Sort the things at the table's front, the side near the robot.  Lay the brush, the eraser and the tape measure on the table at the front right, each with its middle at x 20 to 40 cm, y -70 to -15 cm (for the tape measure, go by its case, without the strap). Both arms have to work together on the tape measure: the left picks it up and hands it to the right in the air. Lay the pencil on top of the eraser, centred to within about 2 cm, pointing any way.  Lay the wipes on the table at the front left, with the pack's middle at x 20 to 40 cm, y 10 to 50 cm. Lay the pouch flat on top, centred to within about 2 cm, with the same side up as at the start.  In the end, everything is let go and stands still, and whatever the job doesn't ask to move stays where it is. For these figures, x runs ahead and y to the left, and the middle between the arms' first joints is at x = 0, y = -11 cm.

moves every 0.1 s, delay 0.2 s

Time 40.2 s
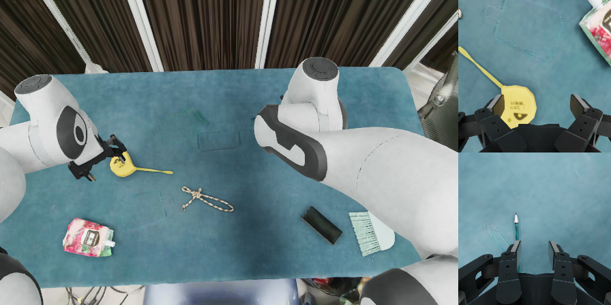C570 R540704342496600500434497425036e560579240 L416704316511597476417496445085e434572234

R499505521499502496500 L501502523500509495500
R503498510499502496500 L502496512501506497500
R505494505500502496500 L502492506501505498500
R505493503500502496500 L503490503501505498500
R506494502500502496500 L503490503501504498500
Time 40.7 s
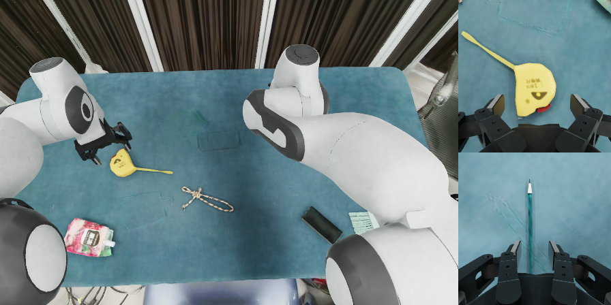C570 R537708350496600499435497424036e558590247 L416709324512596473412498452085e431582244

R506495501499502496500 L503492502501503498500
R505497500500501497500 L503494501
R504498500 L502495499
R503500500 L502497498
R502500499 L501498498
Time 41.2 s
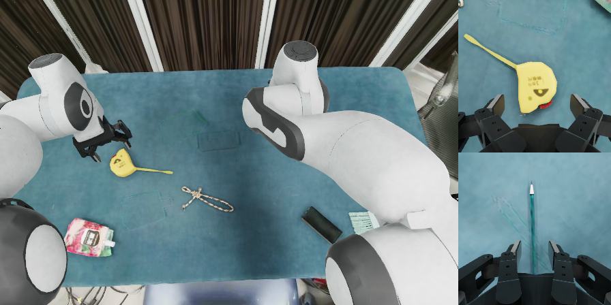C570 R538707351499600499433498426036e557590247 L416707325512596473411499455085e431582244

L501500498
L501500498
L501501498
L502501498
L502501498
L502500499
L502500500
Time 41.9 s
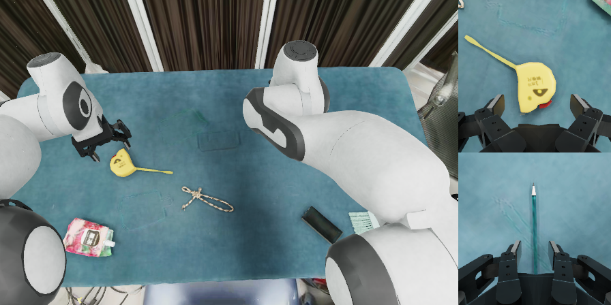C570 R538707351499600499433499426036e557590247 L416707325512595473411499455085e431581244

hold
hold
hold
hold
hold
